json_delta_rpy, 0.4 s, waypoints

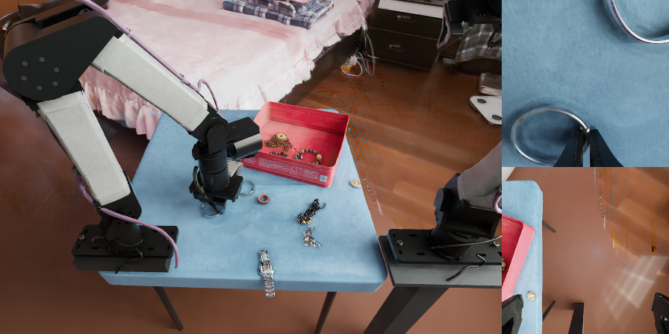R 280 -357 323, 47 0 -88, 0 -100 0, 90. L 110 137 13, -1 0 -100, -25 -97 0, 5. Camera -322 33 562, 72 5 -69, 4 -100 -3

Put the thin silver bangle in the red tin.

{"right": {"position": {"x": 0.0, "y": 0.1, "z": 0.1}}, "left": {"position": {"x": -0.2, "y": 5.0, "z": 20.0}, "rotation": {"roll": 0.5, "pitch": 0.0, "yaw": -0.6}, "grip": 0.00}}
